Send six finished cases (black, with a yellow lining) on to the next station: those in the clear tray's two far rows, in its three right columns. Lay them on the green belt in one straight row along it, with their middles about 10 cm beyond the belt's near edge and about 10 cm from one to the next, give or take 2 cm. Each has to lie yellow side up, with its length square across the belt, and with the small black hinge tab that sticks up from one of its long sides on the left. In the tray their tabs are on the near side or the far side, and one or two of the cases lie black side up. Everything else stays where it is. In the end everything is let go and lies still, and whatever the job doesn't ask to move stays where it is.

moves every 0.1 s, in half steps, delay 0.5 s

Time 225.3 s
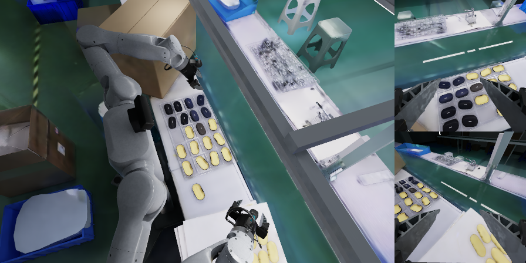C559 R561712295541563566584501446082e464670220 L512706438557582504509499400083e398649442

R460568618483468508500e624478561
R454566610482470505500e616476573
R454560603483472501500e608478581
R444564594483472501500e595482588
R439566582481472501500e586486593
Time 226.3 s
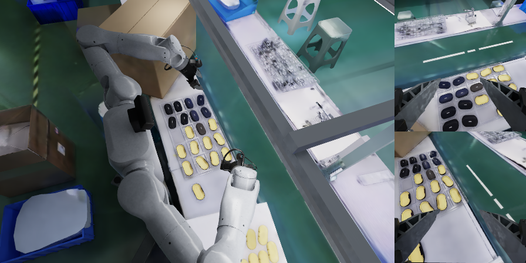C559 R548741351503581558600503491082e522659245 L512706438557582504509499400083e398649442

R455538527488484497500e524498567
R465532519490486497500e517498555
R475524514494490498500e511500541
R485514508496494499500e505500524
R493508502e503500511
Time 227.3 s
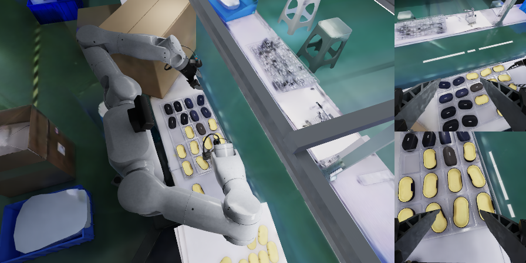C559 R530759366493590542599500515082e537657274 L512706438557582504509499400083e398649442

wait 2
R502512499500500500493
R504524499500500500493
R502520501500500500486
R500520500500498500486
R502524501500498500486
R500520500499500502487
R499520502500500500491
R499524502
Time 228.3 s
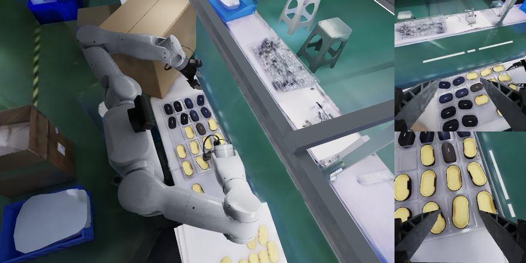C559 R530762366494591542599500515072e538658275 L512706438557582504509499400083e398649442

R498518499
R498516499
R501518502
R500514500
R498506501500498500493
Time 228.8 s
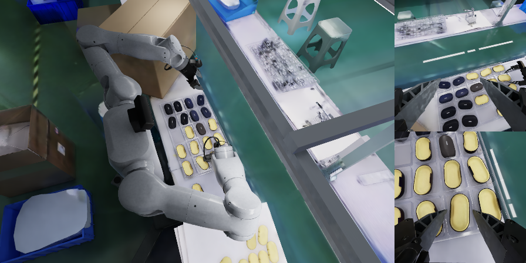C559 R531768366494591541599500515052e538661277 L512706438557582504509499400083e398649442

R499502502502498501493
R499502502502500501486
R500500500500502500486
R501488498500500500486
R501476498500500500493
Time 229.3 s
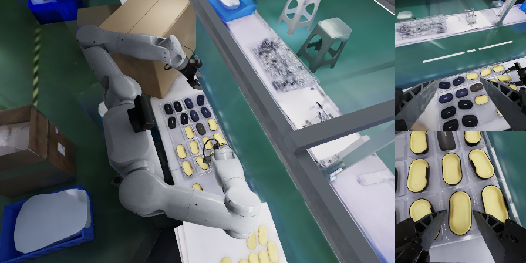C559 R531771366494591541599500516051e539663278 L512706438557582504509499400083e398649442

R502468501500500500493
R503464503502500501493
R503464505
R505464504
R503476503
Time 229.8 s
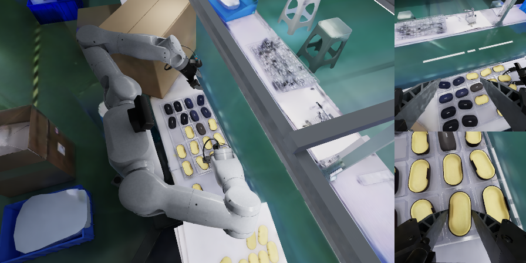C559 R530770365493591541599500516046e538662278 L512706438557582504509499400083e398649442

R503486503
R501494502
R501494502
R501496502
R501496502
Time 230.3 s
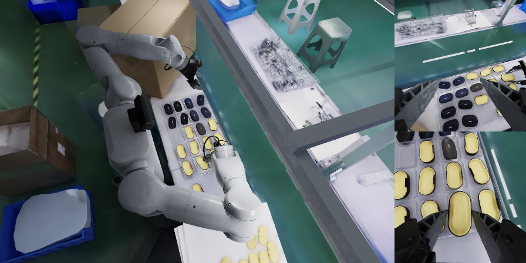C559 R530763365493591541599501516046e538659276 L512706438557582504509499400083e398649442

R501496502
hold
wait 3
R508500500500504500490e500500500
R532500503501516498490e499502496
R568500501502532499490e498506491
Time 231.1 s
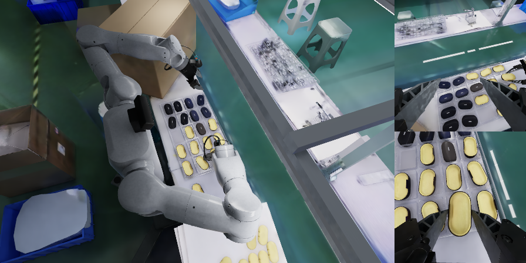C559 R531762366493591542599500516046e538658275 L512706438557582504509499400083e398649442

R599502495502544499490e498510487
R628506483502556499490e497512482
R645506467502566499490e495514480
R655506445501572498490e494516477
R655508426500576500490e495516476
R645510407498576501490e492516477
R631512392498574501490e492514477
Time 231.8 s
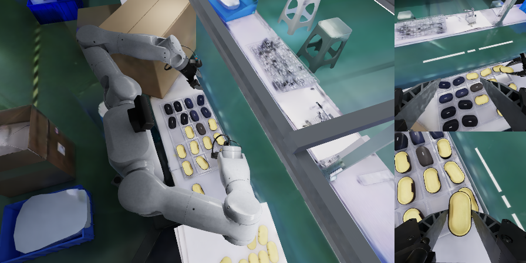C559 R549762365506590544599500485046e537659273 L512706438557582504509499400083e398649442

R610510386497570503490e492512479
R588512388494562505490e493512481
R567510403496550505490e494510484
R544508425497538503490e495508488
R525506451498522501490e496506491
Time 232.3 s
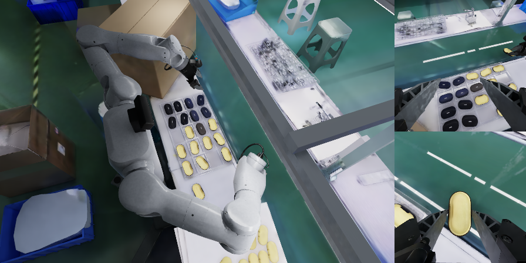C559 R582763349529590532573501432046e536662268 L512706438557582504509499400083e398649442

R507504481499508502490e499504496
R502504492
R501502496
R501502498
R499504498
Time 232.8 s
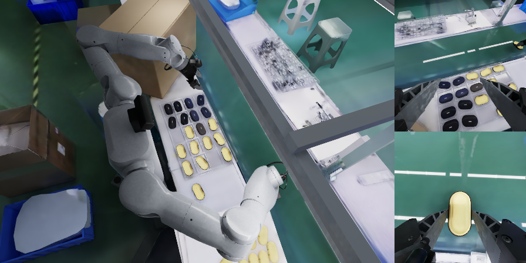C559 R600765325537592514535500406046e535664264 L512706438557582504509499400083e398649442

hold
R501510498
R501516498502500501490
R499522502
R498524501501500502490
R498524501
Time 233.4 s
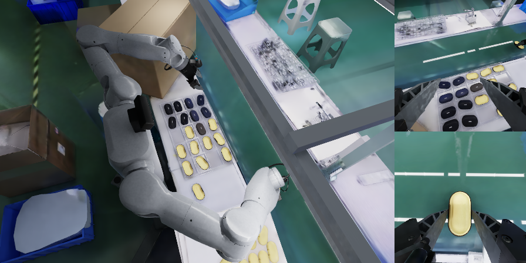C559 R601765325536592514534501406046e534665264 L512706438557582504509499400083e398649442

R498522499501498502490
R496520499
R497516497
R498510501500500500514
R498506501500500500509
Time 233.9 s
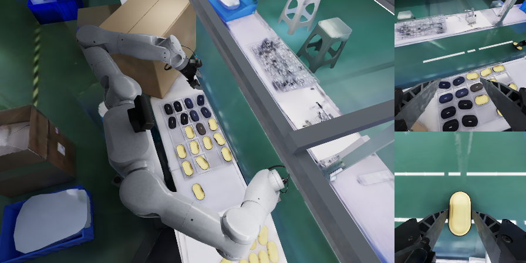C559 R601769325535592515533503406046e535667265 L512706438557582504509499400083e398649442

R498498501500500500505
R498492501
R498480499
R501472498
R502466501
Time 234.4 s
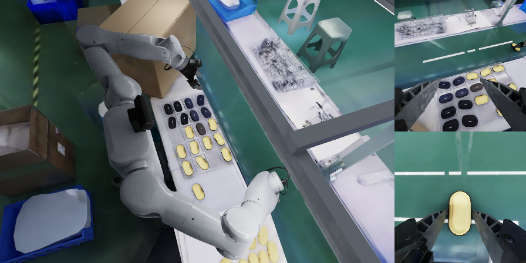C559 R601772325535592516534504406055e535668265 L512706438557582504509499400083e398649442

R501466502
R501466502
R502468501
R502478501
R502490501
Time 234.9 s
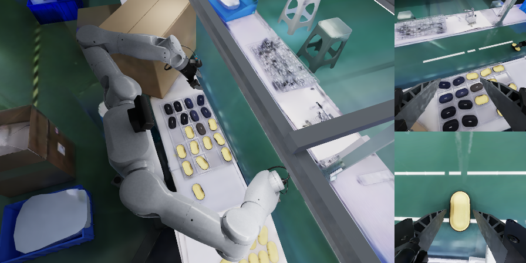C559 R600767324535592516534503406054e534666264 L512706438557582504509499400083e398649442

hold
hold
hold
R499498518500494500500e504500507
R494498563501480496500e513500529
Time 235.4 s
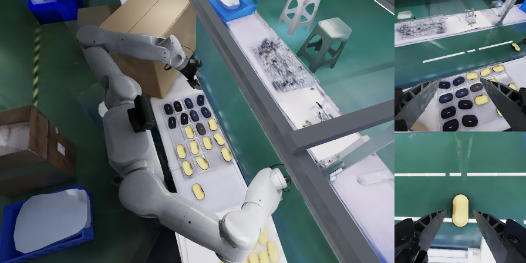C559 R601762324535592516534503406054e534664263 L512706438557582504509499400083e398649442

R484496627505462489500e521502558
R460498684508444488500e527504587
R426502720507428490500e527506610
R389504743509416490500e519508628
R346506745509410492500e508508638
R312510727506408493500e497510641
R292512696504410495500e484510635
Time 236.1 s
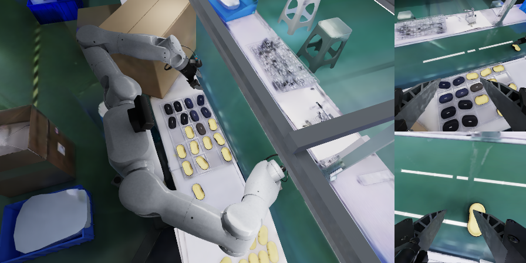C559 R598760346536589528555504417054e536664273 L512706438557582504509499400083e398649442

R291516654501418496500e475510622
R311514614499430498500e470508604
R349512575499446498500e473506580
R405510541499466498500e480504548
R461508514498486499500e492504521
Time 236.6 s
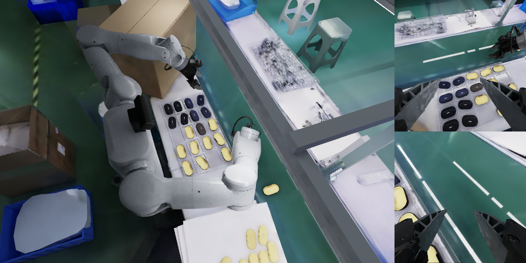C559 R561760402509584553598502480054e538665301 L512706438557582504509499400083e398649442

R491504502
hold
hold
hold
hold
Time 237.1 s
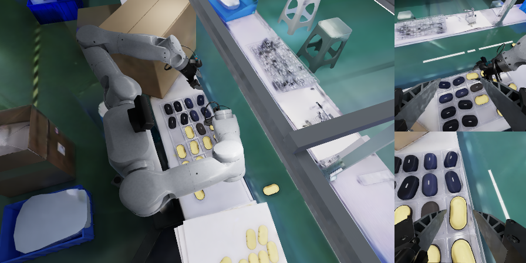C559 R530762419489585552598500520054e533666319 L512706438557582504509499400083e398649442

hold
R498514501
R497524503500496500500
R497530503
R499530502
R498520499
R496518499
R500518500
R498516499
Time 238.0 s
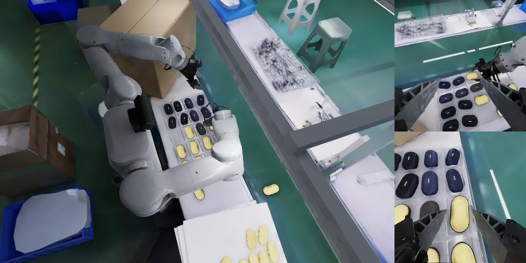C559 R530766420488585552598500522054e533669321 L512706438557582504509499400083e398649442

R498508499500500500493
R499504502500500500493
R500502500500500500486
R500502500500500500486
R500490500500500500486
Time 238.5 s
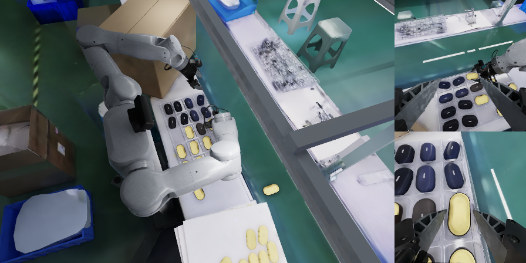C559 R530770420488585552598500522054e532672322 L512706438557582504509499400083e398649442

R498478499500500500493
R502468501500500500493
R506464502502500499493
R504464501
R504466501
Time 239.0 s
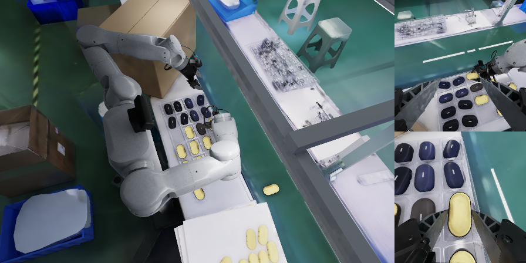C559 R529771420488585551598501522046e532671322 L512706438557582504509499400083e398649442

R504476501
R504488501
R504496501
R504496501
R504496501
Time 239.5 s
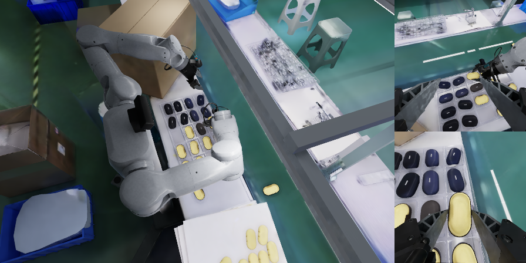C559 R529764419488585552598500522046e533668320 L512706438557582504509499400083e398649442

R504496501
R502498501
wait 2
R506498502500504500490e500500500
R519494506504512501490e502498494
R540488507510524503490e506498487
R564486502512536501490e509498477
R586488491512546501490e513498470
R602490477512556501490e512496466
R617494457510566503490e513496462
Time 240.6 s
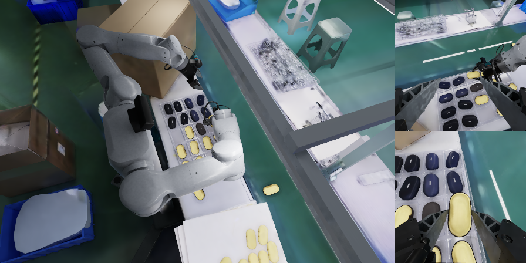C559 R530762420489584553598500519046e533666319 L512706438557582504509499400083e398649442

R621500433505570504490e514496460
R622508410499572504490e512496458
R613514389494574505490e510496459
R594520375492572506490e510496459
R573524369487566509490e507496462
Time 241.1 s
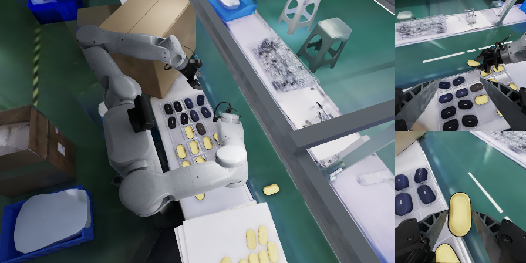C559 R553758418515577561596503472046e536665312 L512706438557582504509499400083e398649442

R551526373485560508490e506498466
R534520389487550509490e504498472
R514518415490536507490e502498478
R509510446493520504490e502498486
R500506477498506501490e502500494
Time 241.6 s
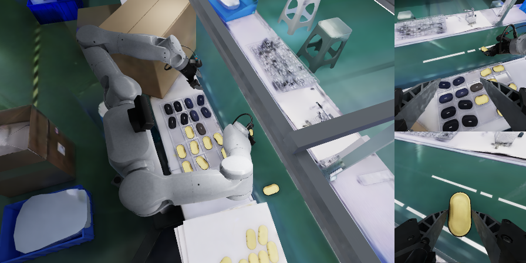C559 R579761390544582536558504419046e538664303 L512706438557582504509499400083e398649442

R500502492
R499502498
hold
hold
R501510498
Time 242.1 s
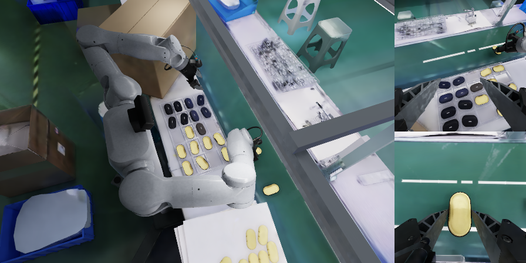C559 R584764372548586517534500406046e539664298 L512706438557582504509499400083e398649442

R500518500498500501490
R498524499
R496524501
R496524499
R498524499
R498520501
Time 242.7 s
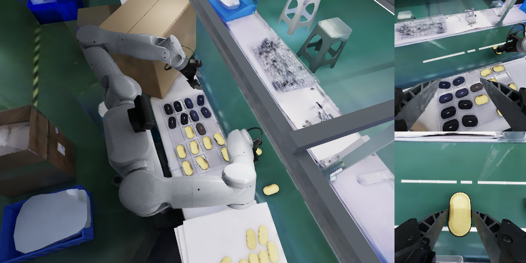C559 R585765372548586517533500406046e539664298 L512706438557582504509499400083e398649442

R496516501
R498510501499500502514
R498506499499500502509
R498498501499498502505
R498492501
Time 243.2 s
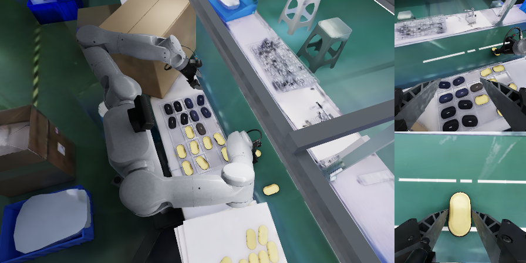C559 R584770372547587516533499406046e539667300 L512706438557582504509499400083e398649442

R499480502
R500472500
R499468502
R501468502
R501468502
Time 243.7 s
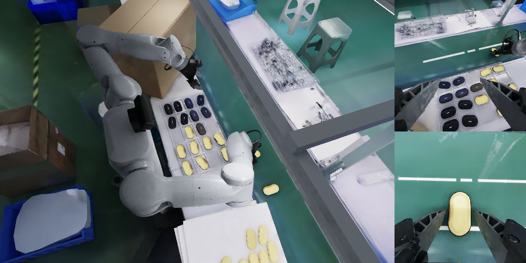C559 R584771372547587516534499406054e539668300 L512706438557582504509499400083e398649442

R502466501
R500478500
R499490502
R498500501
hold
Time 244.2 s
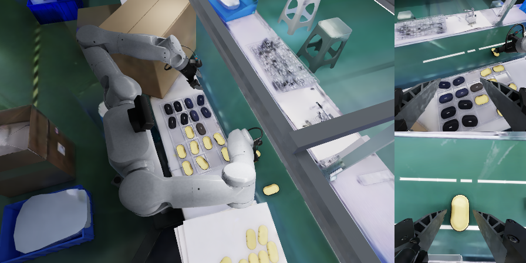C559 R584765372546587516534499406054e539664298 L512706438557582504509499400083e398649442

hold
R497498512502496499500e499500502
R488492542505482497500e499500512
R472486582507464496500e497496524
R450480617508446494500e495494540
R424478634507432491500e493492548
R392480637504420495500e488492555
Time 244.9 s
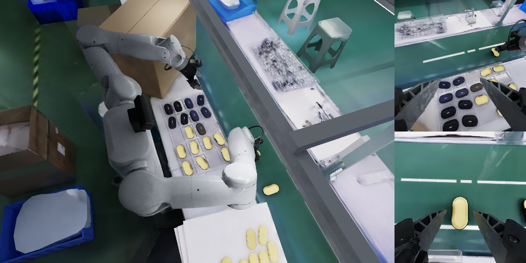C559 R584761372547587517535499406054e539661299 L512706438557582504509499400083e398649442

R366488626499414498500e485490560
R349494604494412498500e482488563
R339506574486414498500e477490564
R345516541478420498500e475490564
R359520513475426499500e473490559
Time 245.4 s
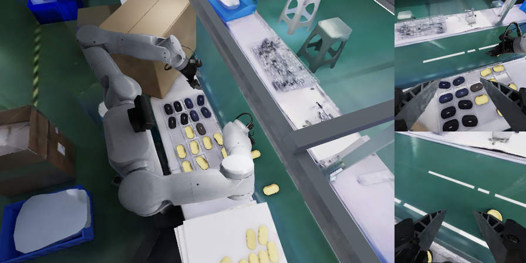C559 R568757400534583544577502437054e537660307 L512706438557582504509499400083e398649442

R379520492473434499500e474490555
R407520477472446496500e474492547
R430516476474458495500e476494539
R454512478481470494500e481496530
R475506486489484495500e489498518
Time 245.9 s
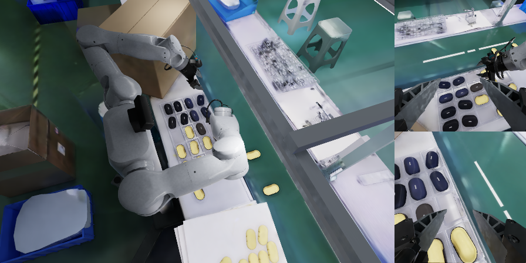C559 R533758415501589546600499500054e533658319 L512706438557582504509499400083e398649442

R491502495495494496500e496498507
hold
hold
hold
hold
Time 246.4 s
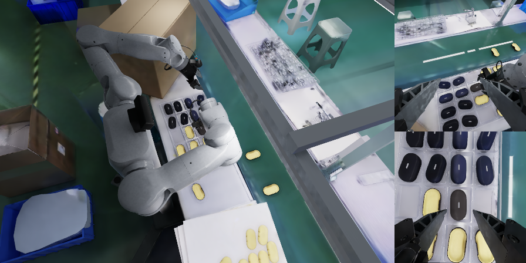C559 R514762410489596525592500539054e528657329 L512706438557582504509499400083e398649442

R499512502
R501524502500502500500
R500532500
R499534498
R499522498
R499520498
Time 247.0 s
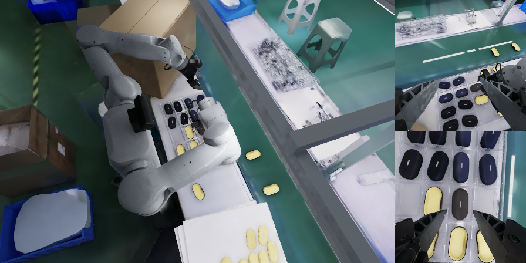C559 R514763410490597524591500540054e527658330 L512706438557582504509499400083e398649442

R500522500
R499522498e503524497
R499514498e504522493
R498508499
R501506498501502502493
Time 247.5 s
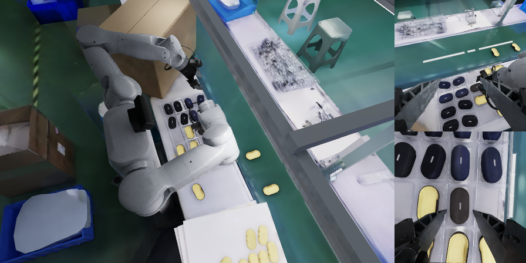C559 R513768410490597524592500540054e527661331 L512706438557582504509499400083e398649442

R501504498499500502493
R501502498500500500486
R500502500500500500486
R499502498500500500486
R501502498500500500493
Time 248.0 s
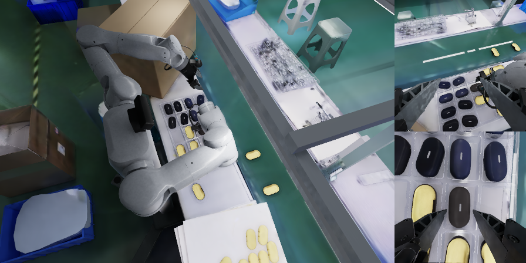C559 R513771410490597524592500540051e527665331 L512706438557582504509499400083e398649442

R501502498500500500493
R501490498500500500493
R501478498
R502468501
R503464503
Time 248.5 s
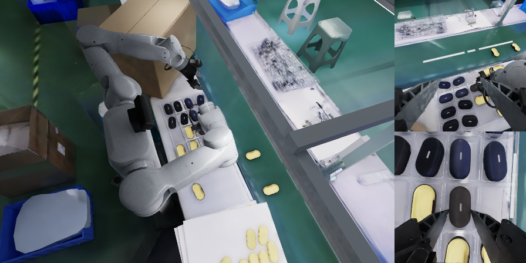C559 R513771410490597524592500540045e527665331 L512706438557582504509499400083e398649442

R503466503
R503466503
R504478501
R504488501
R502496501
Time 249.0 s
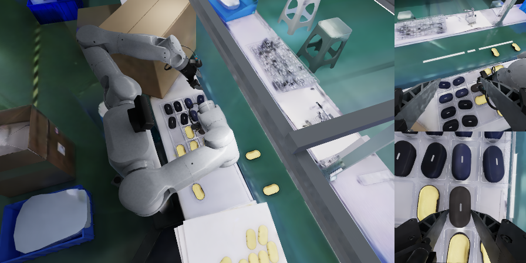C559 R513767410490597523592500540045e528662330 L512706438557582504509499400083e398649442

hold
hold
hold
hold
hold
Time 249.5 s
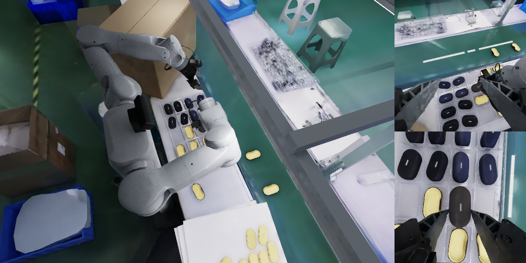C559 R513763410490597524592500540045e529660328 L512706438557582504509499400083e398649442

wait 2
R495496503503502505490e504502495
R483488510510502517490e511510482
R467474520520504533490e521520462
R459456526530508546490e531532442
R465430527540510557490e535542423
R485402525549512562490e535550406
R515378515558514560490e530554390
R544360492565514556490e520558379
R576352461570516547490e508556369
R601356431571518535490e496552363
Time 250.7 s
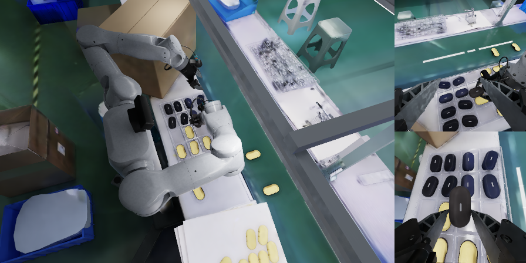C559 R506754415466585540590517539045e533664320 L512706438557582504509499400083e398649442

R612370399569520522490e483546364
R611388374566520511490e472536367
R599410358559520498490e463526377
R581434357549518489490e459518390
R559452367538516484490e458510407
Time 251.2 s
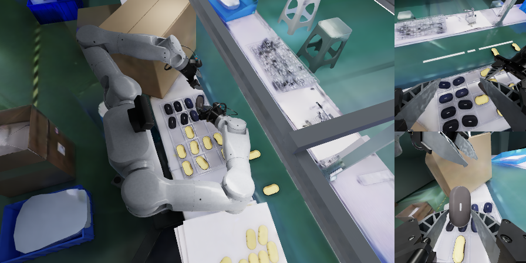C559 R515714412443519580580533550045e537676290 L512706438557582504509499400083e398649442

R541470387530514484490e461504424
R525482414520510487490e470500446
R512494449509506492490e480500467
R506500481e491500487
R500502494
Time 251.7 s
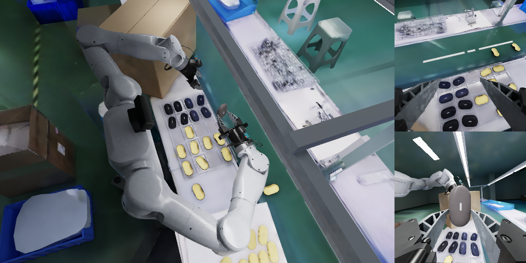C559 R536690380453478585587504549045e530683263 L512706438557582504509499400083e398649442

hold
hold
hold
hold
L505498497499500498500e502502501
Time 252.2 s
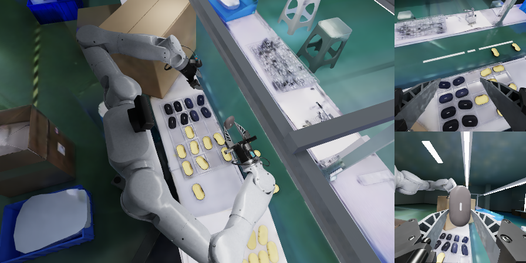C559 R539687368455473585589493545045e526683253 L512706438557582504509499400083e398650442

L518496487494504492500e503510505
L535490471490508485500e508522509
L551482459485512479500e515532515
L564472444481518472500e522538519
L574464430480522467500e529540521
L576454416481528465500e539538524
L572446402483534464500e549534525
L563440395487540465500e554526524
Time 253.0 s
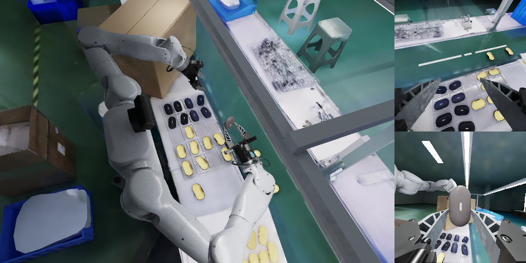C559 R539688368455473585589493545045e525683253 L517705434563578498505493400083e399652443

L551440388491544466500e560516523
L538442388497546468500e563504520
L519452389502548471500e562492518
L505462397507548475500e556482514
L494474411511544476500e552470509
